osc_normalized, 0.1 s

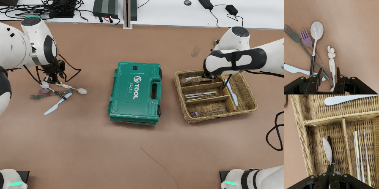R 544 -394 77, 0 1 -100, -100 -10 0, 3. L 495 384 72, 0 0 -100, 93 -38 0, 34. Camera -2 2 903, 45 -5 -89, 0 -100 6

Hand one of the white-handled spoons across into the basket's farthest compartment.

[0.001, 0.000, -0.034, 0.000, 0.000, 0.000, 1.00, 0.001, 0.002, -0.086, 0.002, 0.006, 0.015, 0.24]
